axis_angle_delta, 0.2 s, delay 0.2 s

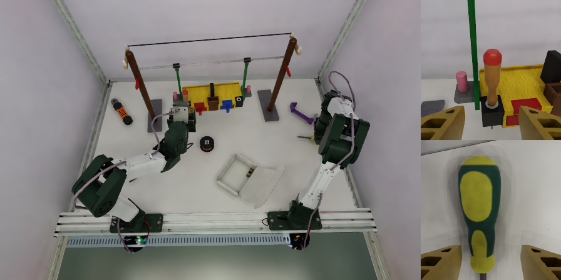R 351 -476 37, -6 -15 -99, -98 19 3, 45. L 388 115 215, 99 -5 -10, -5 -100 0, 43. Camera -172 10 950, 50 0 -87, -1 -100 -1

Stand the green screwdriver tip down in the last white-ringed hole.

right position: 0.5 -0.2 -1.7; rotation: -0.24 -0.87 0.44 1.1; gripper: 4.5
left position: 0.0 0.0 0.0; gripper: 4.4
